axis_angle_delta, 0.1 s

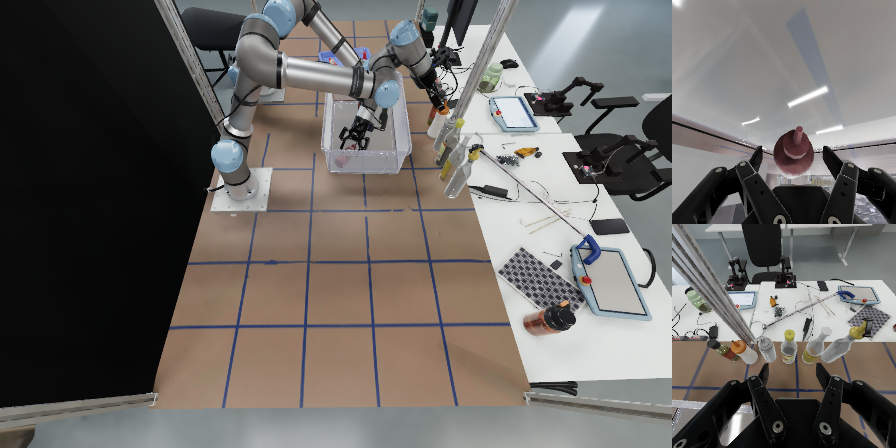R 823 -212 332, 64 0 -77, 1 -100 0, 75. L 485 -172 27, -40 -58 -71, 83 -56 0, 87. Camera 436 -1116 995, -1 49 -87, 100 0 -1

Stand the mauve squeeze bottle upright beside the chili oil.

right position: 0.0 0.0 0.0; gripper: 7.5
left position: 0.0 0.0 0.0; gripper: 4.7
